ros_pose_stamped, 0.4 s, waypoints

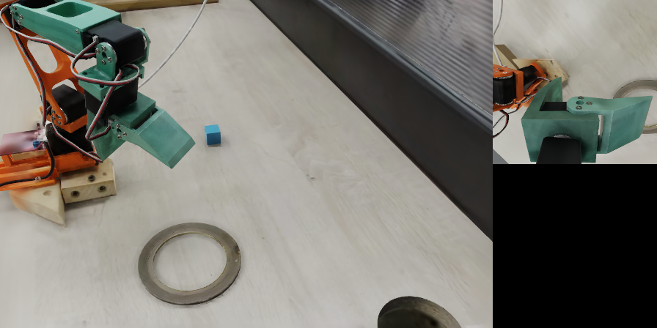R 55 -58 75, -19 21 -96, 74 -61 -28, 82. Camera 94 -456 367, 17 75 -63, 97 -22 0
pose: {position: {x: 0.0551, y: -0.0583, z: 0.0747}, orientation: {x: -0.896, y: -0.421, z: 0.042, w: 0.135}}
gripper: {position: 0.0825}

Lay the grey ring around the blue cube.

pose: {position: {x: 0.0977, y: -0.1416, z: 0.0603}, orientation: {x: -0.946, y: -0.324, z: 0.010, w: 0.025}}
gripper: {position: 0.0498}
